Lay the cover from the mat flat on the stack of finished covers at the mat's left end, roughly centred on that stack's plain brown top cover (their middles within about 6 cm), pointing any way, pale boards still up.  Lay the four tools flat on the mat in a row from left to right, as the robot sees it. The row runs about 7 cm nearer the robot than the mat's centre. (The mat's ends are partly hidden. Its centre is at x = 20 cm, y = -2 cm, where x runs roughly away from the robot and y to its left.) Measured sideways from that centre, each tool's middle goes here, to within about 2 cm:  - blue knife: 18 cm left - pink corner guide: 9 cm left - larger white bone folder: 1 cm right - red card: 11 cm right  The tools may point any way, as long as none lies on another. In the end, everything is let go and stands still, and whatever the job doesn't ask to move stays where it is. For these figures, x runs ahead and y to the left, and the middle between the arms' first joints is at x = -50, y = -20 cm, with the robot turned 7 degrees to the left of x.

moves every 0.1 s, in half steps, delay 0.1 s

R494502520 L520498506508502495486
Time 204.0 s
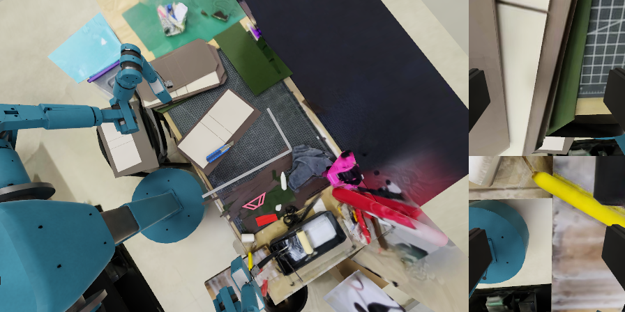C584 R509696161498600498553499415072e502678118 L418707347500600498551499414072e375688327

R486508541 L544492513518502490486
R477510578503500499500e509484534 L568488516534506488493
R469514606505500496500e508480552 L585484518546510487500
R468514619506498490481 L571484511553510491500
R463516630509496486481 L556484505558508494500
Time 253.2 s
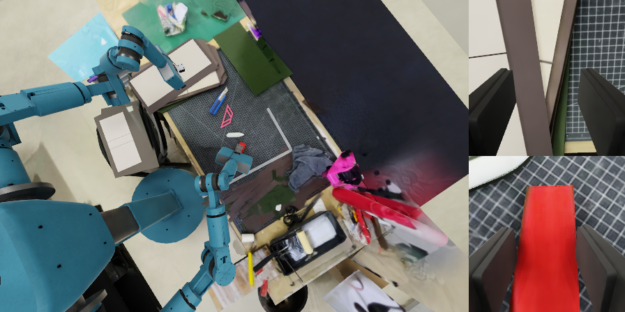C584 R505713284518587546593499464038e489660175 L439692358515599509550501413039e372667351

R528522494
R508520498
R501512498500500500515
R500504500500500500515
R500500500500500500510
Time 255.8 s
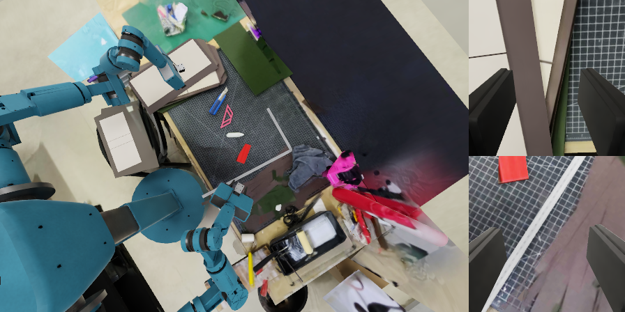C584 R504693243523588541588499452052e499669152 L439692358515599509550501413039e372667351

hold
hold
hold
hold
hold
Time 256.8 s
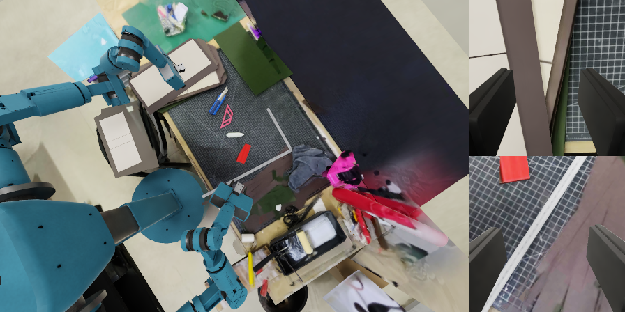C584 R504693243523588541588499452052e498670152 L439692358515599509550501413039e372667351

hold
hold
hold
hold
hold
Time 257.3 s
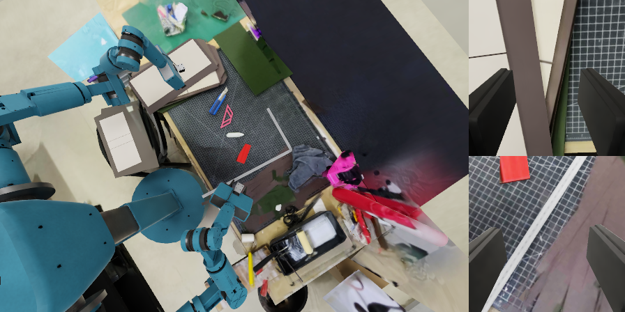C584 R504693243523588541588499452052e498670152 L439692358515599509550501413039e372667351

done
